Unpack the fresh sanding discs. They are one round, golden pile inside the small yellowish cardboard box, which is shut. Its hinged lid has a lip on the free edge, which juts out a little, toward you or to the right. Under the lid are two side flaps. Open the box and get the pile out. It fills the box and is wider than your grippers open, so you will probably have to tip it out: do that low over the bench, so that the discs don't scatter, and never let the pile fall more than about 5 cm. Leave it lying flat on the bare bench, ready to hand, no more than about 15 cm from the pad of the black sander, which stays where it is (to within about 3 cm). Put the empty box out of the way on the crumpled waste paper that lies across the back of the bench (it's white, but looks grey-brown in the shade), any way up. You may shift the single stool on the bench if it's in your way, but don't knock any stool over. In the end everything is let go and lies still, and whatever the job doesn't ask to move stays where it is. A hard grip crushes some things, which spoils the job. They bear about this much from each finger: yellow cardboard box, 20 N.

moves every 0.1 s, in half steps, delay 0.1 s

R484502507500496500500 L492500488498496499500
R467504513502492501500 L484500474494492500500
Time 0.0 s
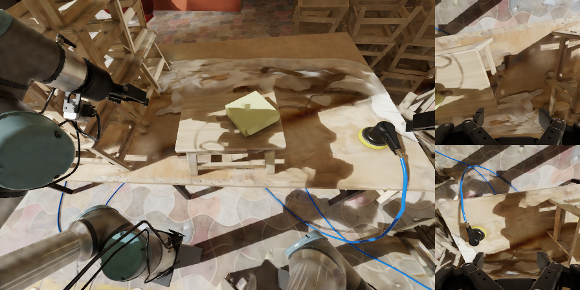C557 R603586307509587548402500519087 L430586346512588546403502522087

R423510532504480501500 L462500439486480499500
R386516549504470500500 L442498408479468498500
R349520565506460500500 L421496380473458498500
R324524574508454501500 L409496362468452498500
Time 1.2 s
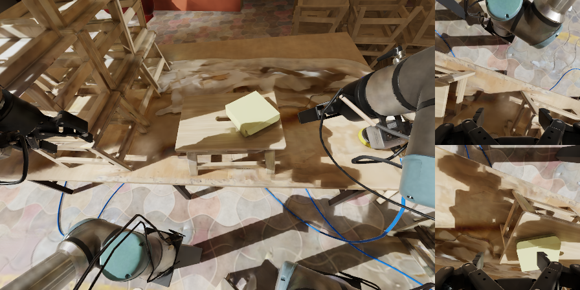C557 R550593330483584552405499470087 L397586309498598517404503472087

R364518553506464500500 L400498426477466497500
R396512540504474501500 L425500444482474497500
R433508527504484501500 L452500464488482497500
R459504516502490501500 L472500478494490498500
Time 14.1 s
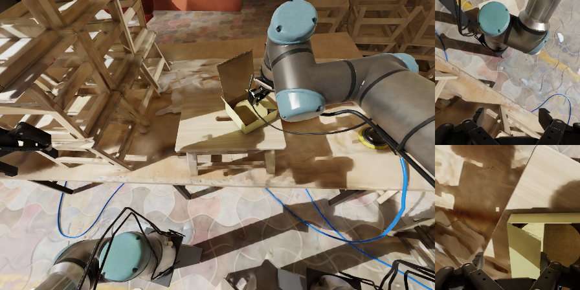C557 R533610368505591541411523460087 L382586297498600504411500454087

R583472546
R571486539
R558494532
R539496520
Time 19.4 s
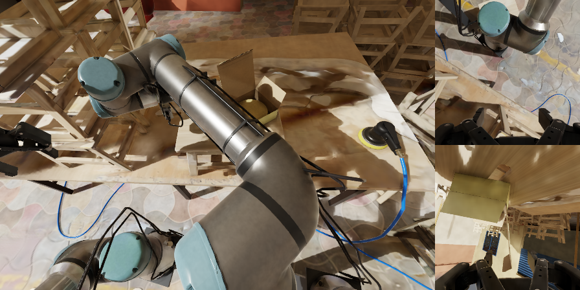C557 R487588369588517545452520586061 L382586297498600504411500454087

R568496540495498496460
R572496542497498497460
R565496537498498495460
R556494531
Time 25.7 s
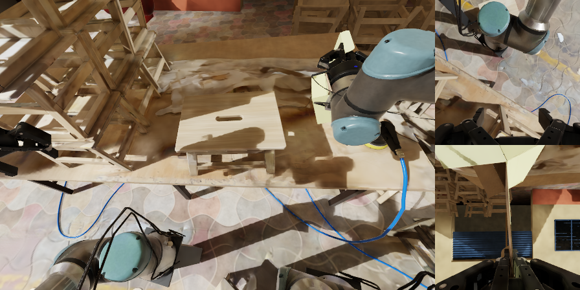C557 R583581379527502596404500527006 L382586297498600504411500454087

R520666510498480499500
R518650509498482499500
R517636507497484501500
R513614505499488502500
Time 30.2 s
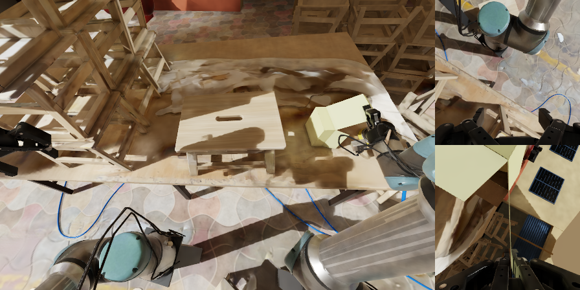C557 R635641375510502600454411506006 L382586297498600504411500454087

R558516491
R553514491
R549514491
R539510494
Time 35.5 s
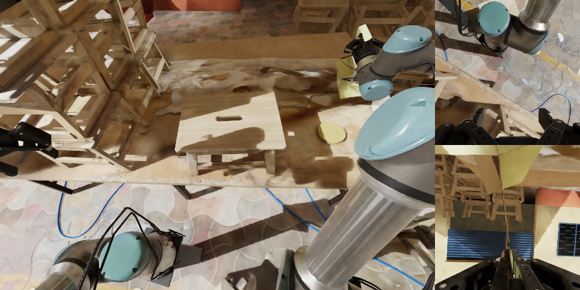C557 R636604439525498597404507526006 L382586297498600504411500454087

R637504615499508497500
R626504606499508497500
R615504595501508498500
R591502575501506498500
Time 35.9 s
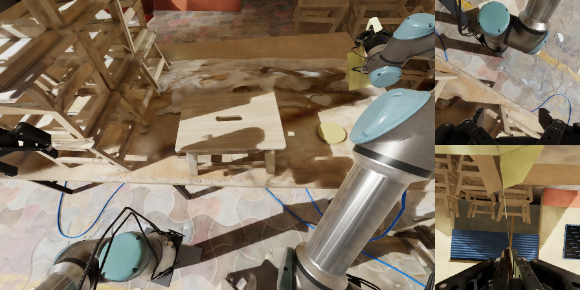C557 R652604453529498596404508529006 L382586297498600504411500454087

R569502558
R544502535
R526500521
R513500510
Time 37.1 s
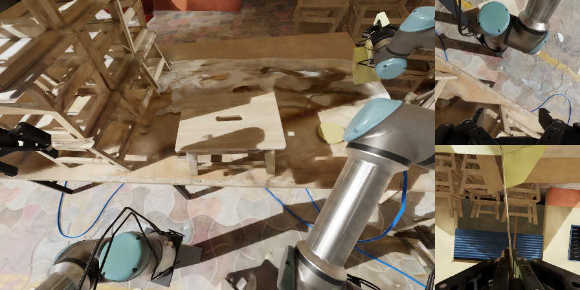C557 R663605461531497595405509531006 L382586297498600504411500454087

R460528519493500480500
R447538524491500475500
R439544527490500470500
R434546530489500468500
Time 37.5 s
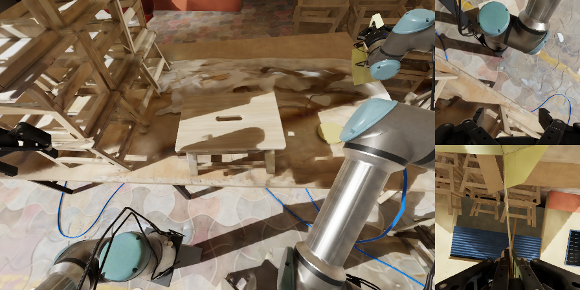C557 R659607463530498595406516530006 L382586297498600504411500454087

R432548531490500466500
R425550532489500463500
R418554532487500462500
R411556533488500461500
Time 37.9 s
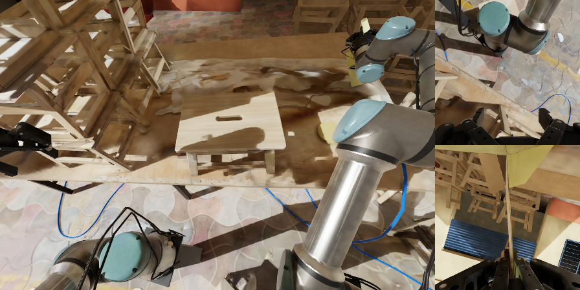C557 R651613467530498595409531529006 L382586297498600504411500454087

R405558533487500458500
R401560532486500455500
R399562533486500455500
R402564530485500457500
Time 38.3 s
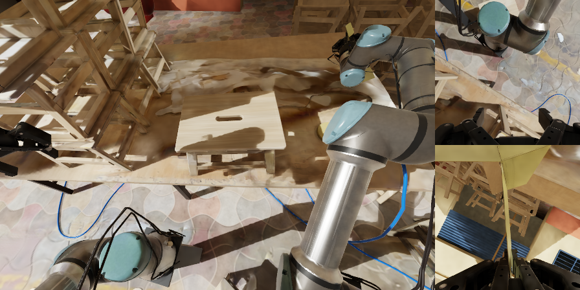C557 R640619471530498595416547527006 L382586297498600504411500454087

R406568529487500458500
R416570527488500465500
R424572523490500470500
R431576522493500475500
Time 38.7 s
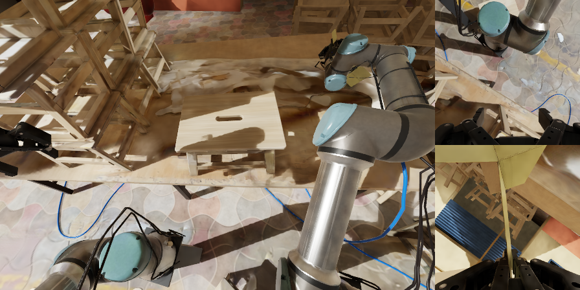C557 R629627475529498596426563524006 L382586297498600504411500454087

R436578520494500478500
R439578519493500480500
R441580517493500480500
R448574516494500483500
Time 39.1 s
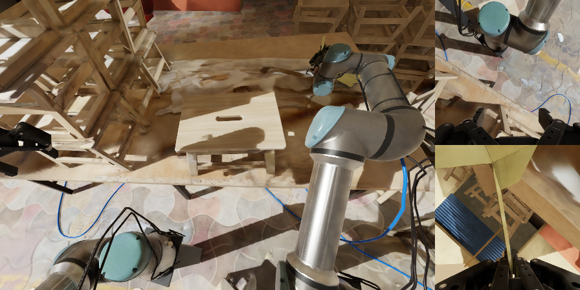C557 R621636477529498596432570522006 L382586297498600504411500454087

R454568514495500485500
R463554511496500488500
R471542508497500490500
R481528505498500495500
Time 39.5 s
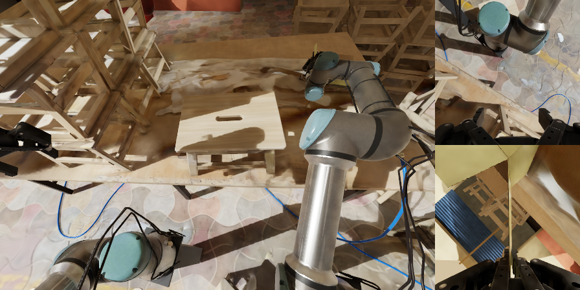C557 R616644479529498596437575520006 L382586297498600504411500454087

R487518501
R491510501
R496506500
R496504499
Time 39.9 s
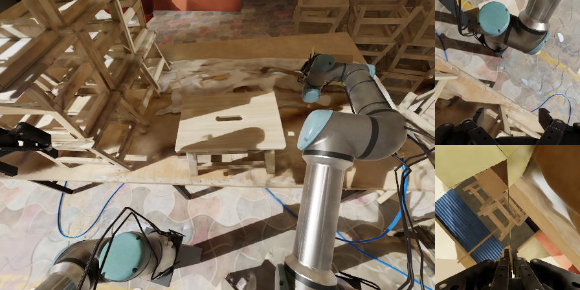C557 R614646479529498596438576520006 L382586297498600504411500454087

hold
hold
hold
hold
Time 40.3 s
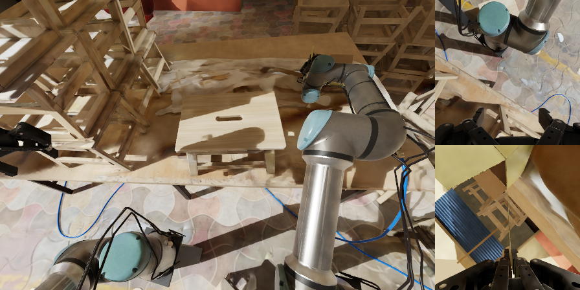C557 R614647479529499596438576520006 L382586297498600504411500454087

R500496500
R500494500
R502494501
R502494501
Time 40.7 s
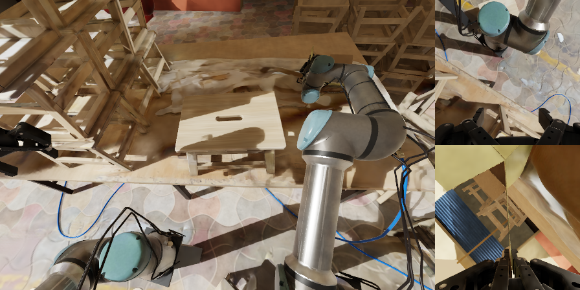C557 R614647479529499596438576520006 L382586297498600504411500454087

hold
hold
hold
hold
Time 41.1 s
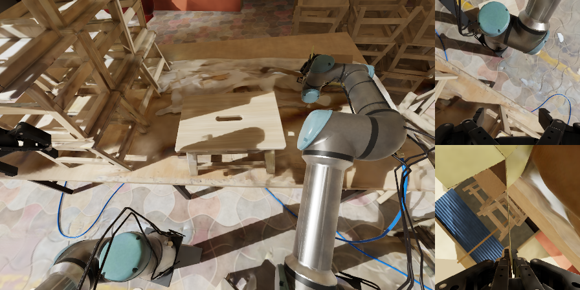C557 R614647479529499596438576520006 L382586297498600504411500454087

hold
hold
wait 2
R500502500500500500540
R498502499500500500540
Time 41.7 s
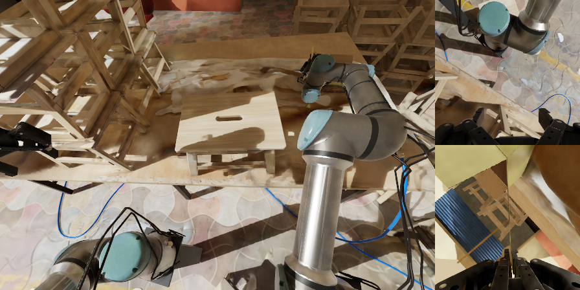C557 R614646479529499596438576520006 L382586297498600504411500454087

R498502499500500500540
R498502499500500500540
R498502499500500500531
R500502500500500500517
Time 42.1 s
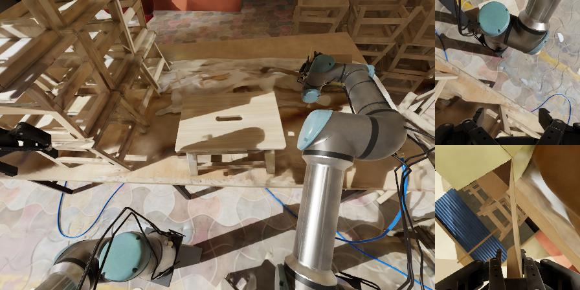C557 R614647479529499596438576520037 L382586297498600504411500454087

hold
hold
hold
hold
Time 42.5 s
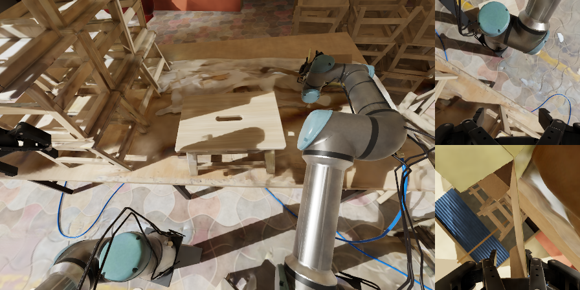C557 R614647479529499596438576520047 L382586297498600504411500454087

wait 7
R497500492
R493500484
R486496454
R478488426
R471480406
R468476392
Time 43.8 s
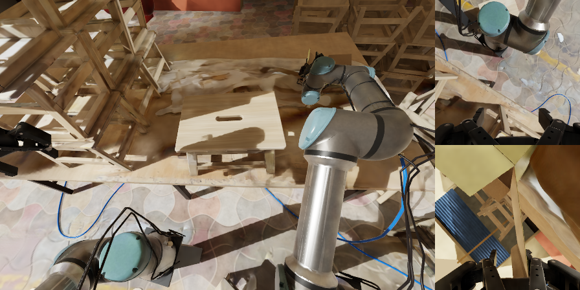C557 R613647475529499596438576520047 L382586297498600504411500454087

R468442401
R472410413
R479388434
R483376450
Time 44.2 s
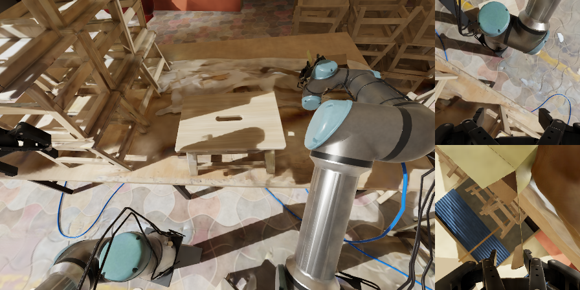C557 R609641463529499596438576520047 L382586297498600504411500454087

R488394465
R493412475
R495442485
R497464490
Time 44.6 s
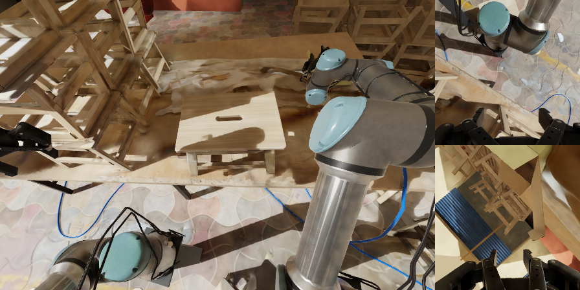C557 R608628459529499596438576520047 L382586297498600504411500454087

R498480495
R499488497
R499494497
R499494497
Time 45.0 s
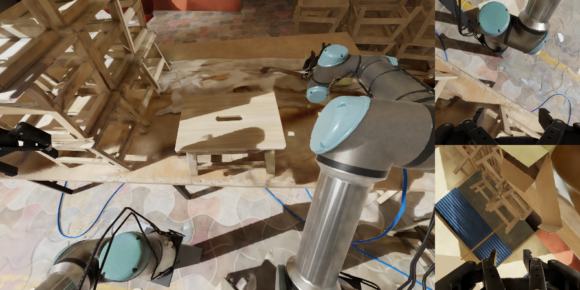C557 R607625458529499596438576520047 L382586297498600504411500454087

R500496500
hold
hold
hold
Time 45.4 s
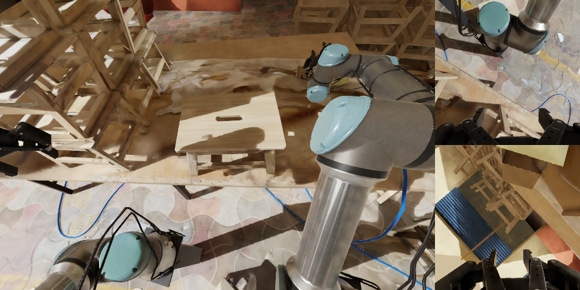C557 R607624458529499596438576520047 L382586297498600504411500454087

hold
hold
hold
hold
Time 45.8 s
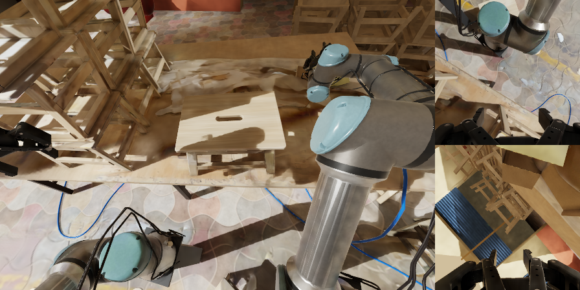C557 R607624458529499596438576520047 L382586297498600504411500454087

hold
hold
hold
hold
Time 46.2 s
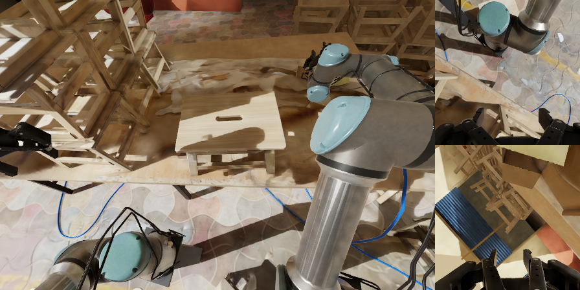C557 R607624458529498596438576520047 L382586297498600504411500454087

hold
hold
hold
hold
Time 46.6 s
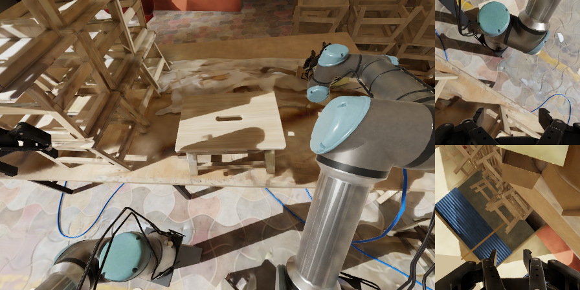C557 R607624458529499596438576520047 L382586297498600504411500454087

done
